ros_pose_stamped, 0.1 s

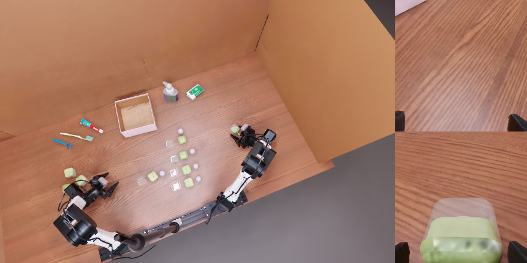R 329 -474 26, 83 41 -39, 44 -90 -2, 65. L 326 235 51, 42 -81 -41, -89 -46 0, 69. Camera 3 -113 1429, 28 -11 -95, -37 -93 0
right_pose: {position: {x: 0.3288, y: -0.4737, z: 0.0258}, orientation: {x: -0.812, y: -0.181, z: -0.538, w: 0.132}}
right_gripper: {position: 0.0654}
left_pose: {position: {x: 0.3258, y: 0.2350, z: 0.0514}, orientation: {x: 0.720, y: -0.434, z: 0.463, w: 0.282}}
left_gripper: {position: 0.0689}

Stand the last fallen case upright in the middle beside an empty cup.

right_pose: {position: {x: 0.3285, y: -0.4729, z: 0.0259}, orientation: {x: -0.812, y: -0.181, z: -0.538, w: 0.132}}
right_gripper: {position: 0.0603}
left_pose: {position: {x: 0.3258, y: 0.2349, z: 0.0513}, orientation: {x: 0.720, y: -0.434, z: 0.463, w: 0.282}}
left_gripper: {position: 0.0699}
